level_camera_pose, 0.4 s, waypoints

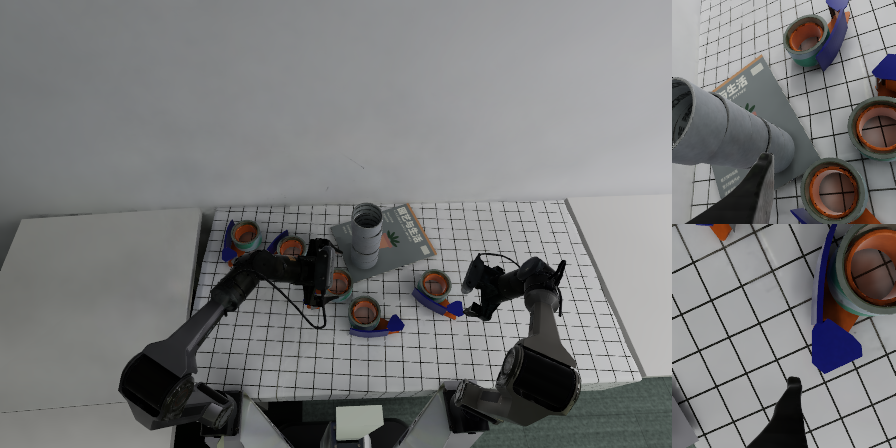R 353 922 340, -29 95 14, 46 1 89, 72. L 0 813 362, 71 66 24, -9 43 -90, 97. Camera 1066, 0 85 52, 100 0 0
R588731335471595514546501589072 L500703341571566524491543410097

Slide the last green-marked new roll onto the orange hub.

done
